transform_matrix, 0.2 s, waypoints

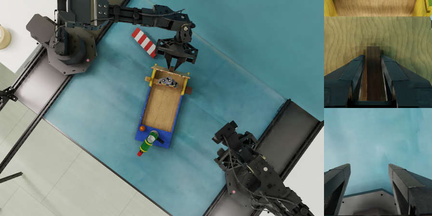R 48 -268 169, 5 20 -98, 97 -24 0, 40. L 179 70 130, -45 -17 -87, 35 -94 0, 14. Camera -27 -23 1068, 5 3 -100, 59 -81 0
right matrix: 0.230 0.972 0.049 0.048 0.951 -0.235 0.202 -0.268 0.208 0.000 -0.978 0.169; gripper: 0.040
left matrix: 0.818 0.354 -0.454 0.179 0.308 -0.935 -0.174 0.070 -0.486 0.003 -0.874 0.130; gripper: 0.014

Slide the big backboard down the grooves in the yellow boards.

right matrix: 0.231 0.972 0.046 0.048 0.952 -0.235 0.196 -0.268 0.201 -0.001 -0.980 0.168
left matrix: 0.822 0.349 -0.451 0.180 0.302 -0.937 -0.175 0.071 -0.483 0.008 -0.875 0.124; gripper: 0.000
